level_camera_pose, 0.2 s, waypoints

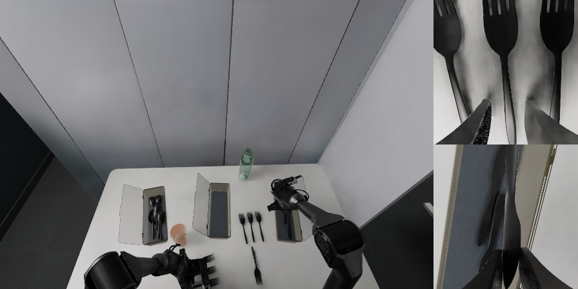R 325 866 428, 39 91 16, 91 -41 9, 14. L -100 962 188, 16 99 4, 25 -1 -97, 26. Camera 976, 0 73 68, 100 -1 0
R581717357539591516591459509014 L475741297516599504525499403026

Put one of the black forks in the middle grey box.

R581721357540590516591459509000 L475741297516599504526499403000
